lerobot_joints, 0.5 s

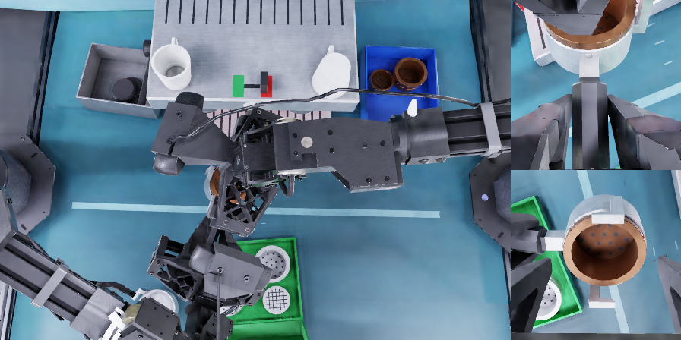R joints 4 17 -10 -6 65 21, -17 39 194, 9 33 -94, 97 -26 0, 67. L joints -33 29 -2 49 99 -105, -74 66 144, 86 -5 -52, -26 -91 -34, 20. Camera -173 -2 801, 27 1 -96, 2 -100 -1
{"right_j1.pos": 4.5, "right_j2.pos": 16.6, "right_j3.pos": -9.9, "right_j4.pos": -6.1, "right_j5.pos": 64.6, "right_j6.pos": 21.3, "right_grip.pos": 99, "left_j1.pos": -32.9, "left_j2.pos": 28.7, "left_j3.pos": -2.5, "left_j4.pos": 49.4, "left_j5.pos": 99.0, "left_j6.pos": -104.8, "left_grip.pos": 30}

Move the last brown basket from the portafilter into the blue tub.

{"right_j1.pos": 4.4, "right_j2.pos": 19.0, "right_j3.pos": -9.3, "right_j4.pos": -6.6, "right_j5.pos": 63.1, "right_j6.pos": 22.0, "right_grip.pos": 100, "left_j1.pos": -32.9, "left_j2.pos": 28.7, "left_j3.pos": -2.5, "left_j4.pos": 49.4, "left_j5.pos": 99.0, "left_j6.pos": -104.8, "left_grip.pos": 0}
